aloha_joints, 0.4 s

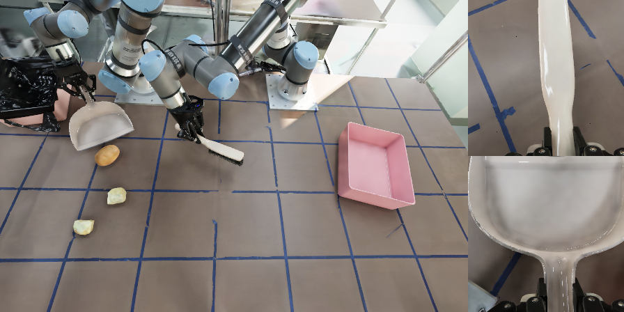R joints -13 -120 150 -103 -72 -137, 175 -556 81, 34 21 -92, 51 -86 0, 27. L joints -136 -116 -91 -73 113 -112, 395 -74 134, 17 37 -92, 91 -41 0, 23. Camera 860 -6 820, -50 8 -86, 2 100 8
[-2.372, -2.020, -1.583, -1.267, 1.966, -1.957, 0.26, -0.221, -2.099, 2.625, -1.797, -1.255, -2.383, 0.31]

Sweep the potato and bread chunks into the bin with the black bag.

[-2.394, -2.017, -1.602, -1.182, 1.971, -1.810, 0.00, -0.176, -2.023, 2.597, -1.845, -1.248, -2.382, 0.00]
